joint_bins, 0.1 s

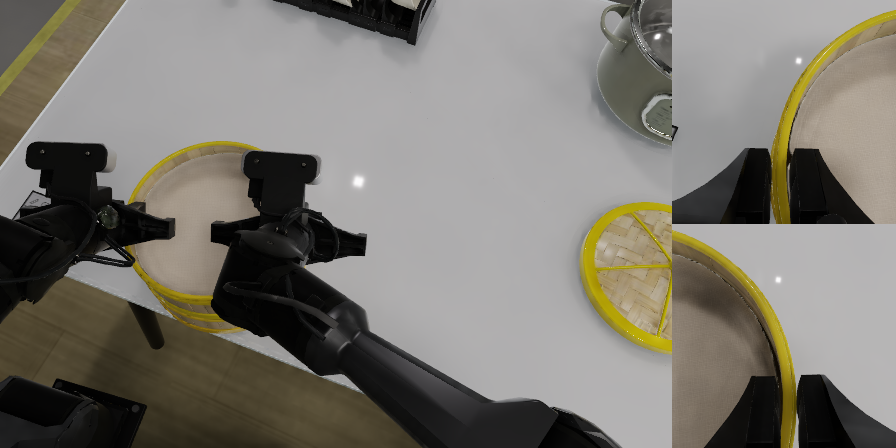R joints 66 116 -96 -39 54 76, 282 113 137, 61 11 -79, 21 -98 3, 7. L joints -1 58 -32 13 34 -24, 235 313 134, 61 12 -78, 22 -98 2, 8. Camera 17 -22 737, 42 14 -90, 32 -95 0

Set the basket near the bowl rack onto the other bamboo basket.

128 128 128 128 128 128 0 127 128 128 129 128 127 0
